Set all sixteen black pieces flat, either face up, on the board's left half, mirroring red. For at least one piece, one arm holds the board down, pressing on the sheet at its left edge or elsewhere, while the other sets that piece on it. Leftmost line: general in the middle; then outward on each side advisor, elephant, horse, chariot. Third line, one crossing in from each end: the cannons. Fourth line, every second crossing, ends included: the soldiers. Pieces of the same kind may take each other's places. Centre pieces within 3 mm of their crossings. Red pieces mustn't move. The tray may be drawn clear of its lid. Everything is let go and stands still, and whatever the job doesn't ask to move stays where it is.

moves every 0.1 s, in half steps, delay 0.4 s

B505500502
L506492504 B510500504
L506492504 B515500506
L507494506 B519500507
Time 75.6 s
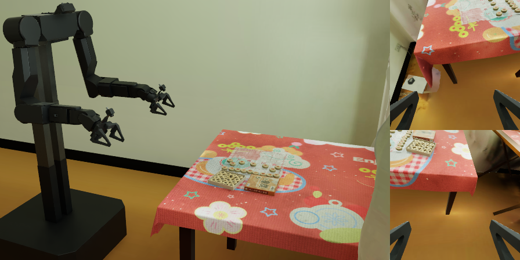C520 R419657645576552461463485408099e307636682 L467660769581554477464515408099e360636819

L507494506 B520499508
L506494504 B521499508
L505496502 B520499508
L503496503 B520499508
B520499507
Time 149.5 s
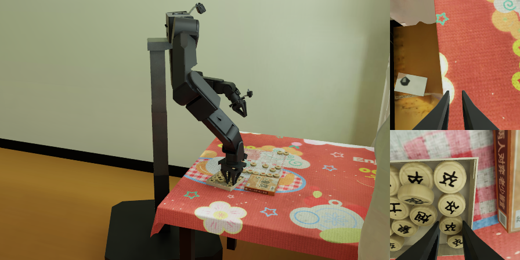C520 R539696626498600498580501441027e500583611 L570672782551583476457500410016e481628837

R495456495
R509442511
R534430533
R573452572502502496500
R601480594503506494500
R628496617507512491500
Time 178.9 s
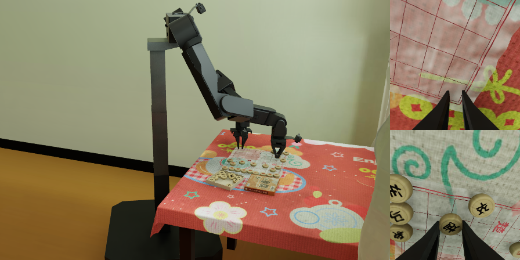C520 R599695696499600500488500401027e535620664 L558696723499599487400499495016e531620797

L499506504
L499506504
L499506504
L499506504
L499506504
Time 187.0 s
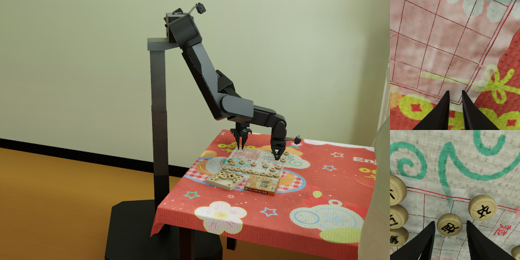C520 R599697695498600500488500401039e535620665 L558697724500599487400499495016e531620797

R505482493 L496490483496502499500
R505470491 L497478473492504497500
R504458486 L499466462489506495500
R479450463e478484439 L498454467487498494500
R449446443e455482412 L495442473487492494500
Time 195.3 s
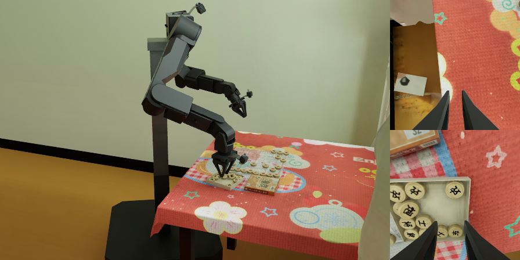C520 R531687626498600500440499420033e468598621 L569672781551583476457500410016e486624843

R505508509
R507504509
R505504511
R505504511
R505504511
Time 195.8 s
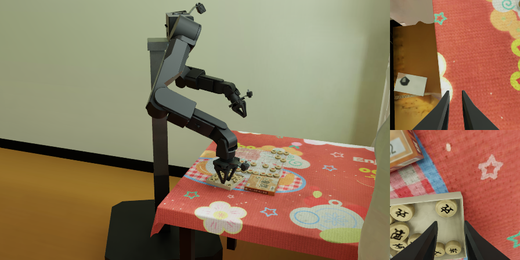C520 R533692623498600499435498424033e470602623 L569672781551583476457500410016e486624843

R503504508
R501502504
hold
hold
R503500504502498498500
R507500509504496497500
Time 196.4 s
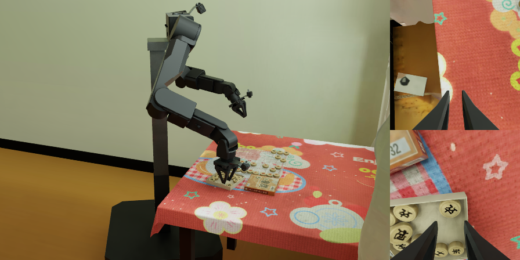C520 R534692624499600500435499424033e471603623 L569672781551583476457500410016e486624843

R503500506
hold
hold
hold
R498506500
R496510501
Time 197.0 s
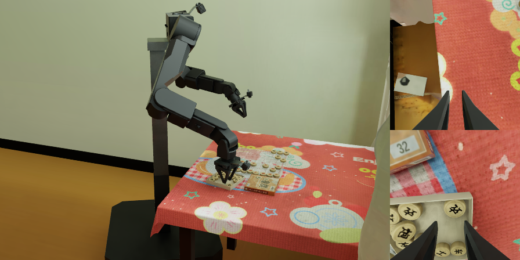C520 R534692625500600501437501423033e470603624 L569672781551583476457500410016e486624843

R494514499
R498514500
R502514498
R502516498
R502510496
R503506492
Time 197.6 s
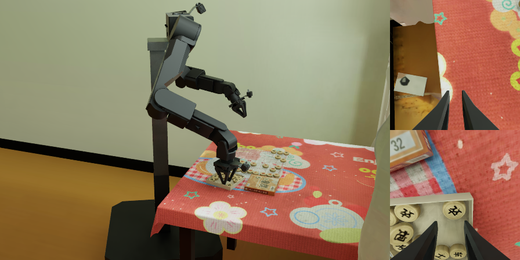C520 R534694625501600501436501423033e470604624 L569672781551583476457500410016e486624843

R507502493
R511500493
R515500490
R520500486
R513500490
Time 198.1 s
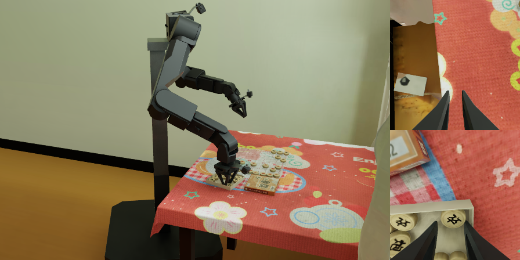C520 R535696624501600502436502423033e472605625 L569672781551583476457500410016e486624843

R505496491
R499496492
R499496492
R499496492
R499496492
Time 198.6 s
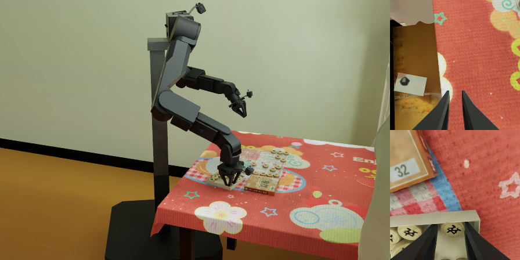C520 R538696624501600502436503423033e474606625 L569672781551583476457500410016e486624843

R499498492
R499500496
hold
hold
hold
R498492498
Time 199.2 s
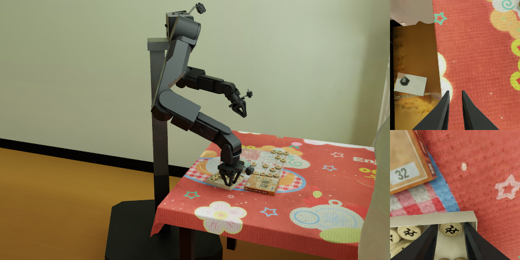C520 R538696623501600502436502423033e475605624 L569672781551583476457500410016e486624843

R498484498
R502474498
R500472502
R500474502
R502474500
R502482500
R500490500
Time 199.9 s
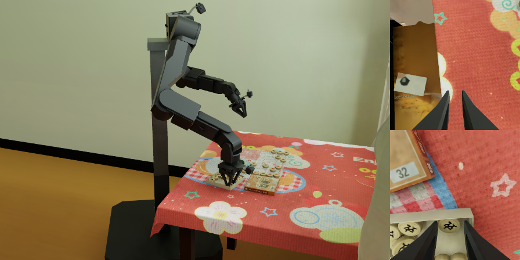C520 R538694623499600502436501423033e475604623 L569672781551583476457500410016e486624843

R500494500
R500496500
R500496500
R500496500
hold
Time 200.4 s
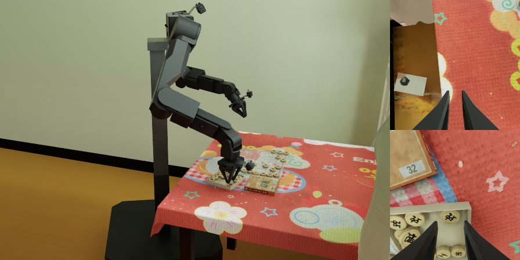C520 R538691623500600502437501423033e473602622 L569672781551583476457500410016e486624843

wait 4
R500506502498492502507
R501514504498482502507
R502516502498476502505
R500518500496476501500
R499512492496486503500
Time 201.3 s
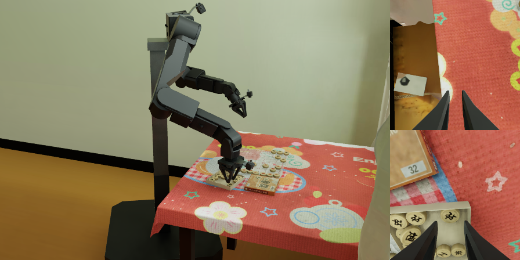C520 R538690623500600502437502423035e473602622 L569672781551583476457500410016e486624843

R499508494
R505502495
R506502497
R506502497
R508502497
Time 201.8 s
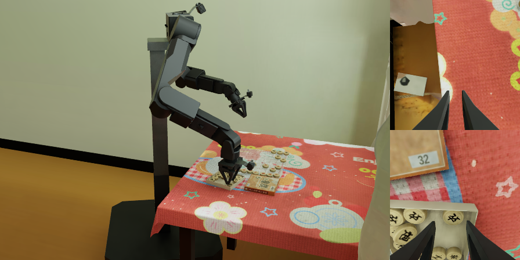C520 R537692624499600501449501414038e475601621 L569672781551583476457500410016e486624843

R506500497
R504500499
hold
hold
hold
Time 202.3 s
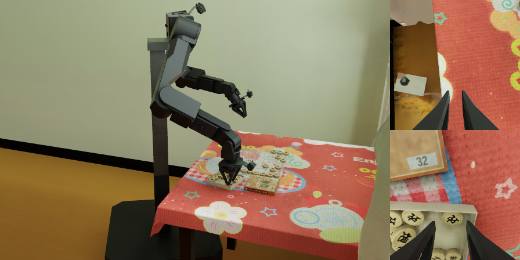C520 R538693624499600501449500414038e475601621 L569672781551583476457500410016e486624843

hold
R498504502
R496508503
R498512504
R497514506
R499514504
R499514504
R497514506500510500500
R499512506502518498500
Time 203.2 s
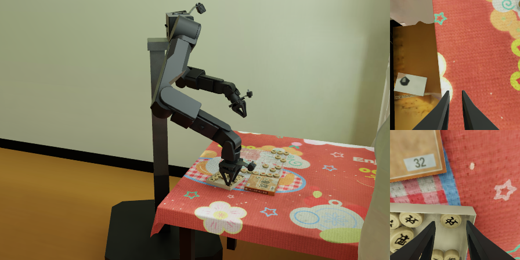C520 R538693623499600500450499414038e476601621 L569672781551583476457500410016e486624843

R499510510504512499500
R499506506502506498500
R502502502
R503502504
R501502504
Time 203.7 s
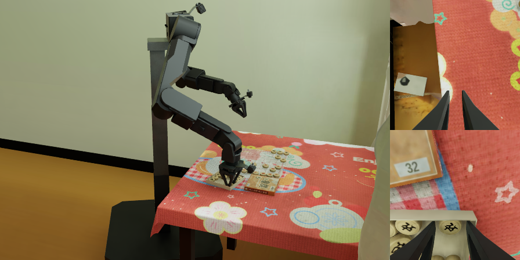C520 R538695623498600499446499416038e476602622 L569672781551583476457500410016e486624843

R501502504
R501502506
R499502506
hold
hold
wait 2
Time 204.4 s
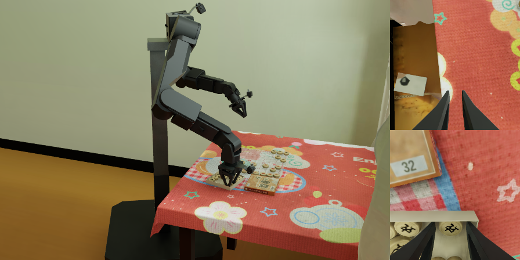C520 R538696623499600500445499417038e476603623 L569672781551583476457500410016e486624843

R500500500500500500484
R500502500500500500484
R498500500500500500490
R500498502
R498488502
R494480499
R496462501500498500506
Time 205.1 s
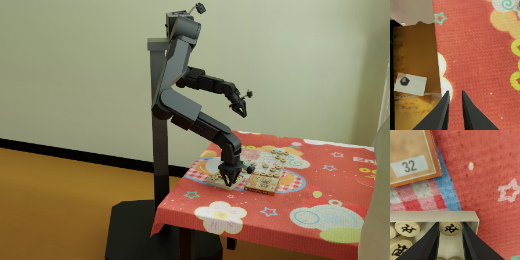C520 R538696623499600500444500417027e476603623 L569672781551583476457500410016e486624843

R488454502
R513444526
R539438554498494500500
R578460599501486496500
R607482623501482494500
